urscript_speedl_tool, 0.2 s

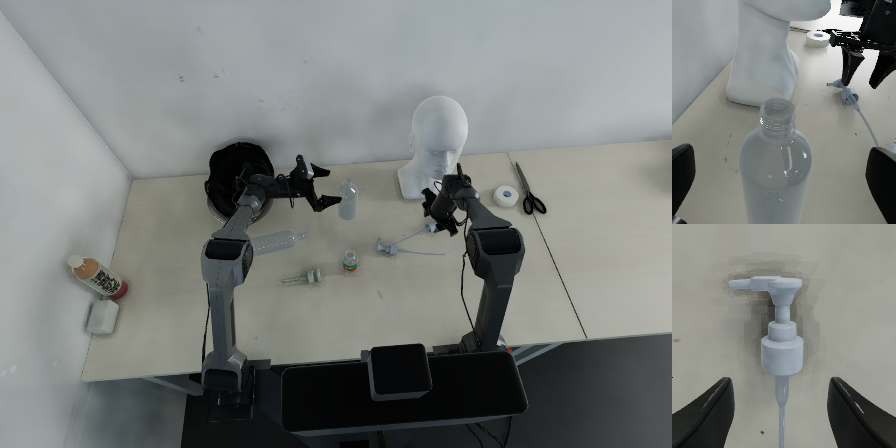R 280 987 604, -6 99 11, 43 12 -90, 53. L -36 873 662, 88 36 30, 32 1 -95, 98. Camera 1050, -2 85 52, 100 2 0

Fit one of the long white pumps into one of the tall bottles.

speedl(in_tool([0.010, 0.004, 0.104, 0.00, 0.00, 0.00]), a=5) # right
rq_move(119) # right
speedl(in_tool([-0.036, -0.009, 0.082, 0.00, 0.00, 0.00]), a=5) # left
rq_move(0) # left
